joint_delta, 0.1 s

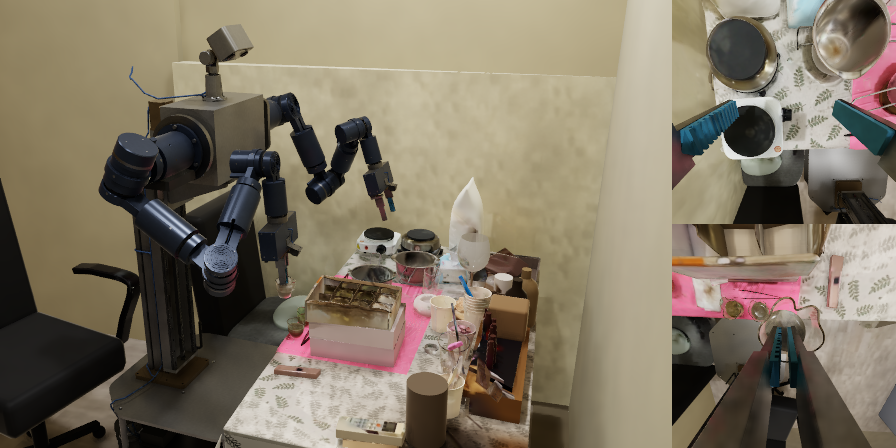R joints 150 -86 32 113 64 -126 -95, 309 -230 194, 7 2 -100, 10 -100 -1, 6. L joints -108 -76 117 -134 -16 127 -37, 397 427 174, 30 0 -95, 0 -100 0, 91. Camera 959 -1611 900, -32 88 -34, 94 35 0

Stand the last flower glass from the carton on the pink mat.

R430546436501414580456541 L504499504499504498499499
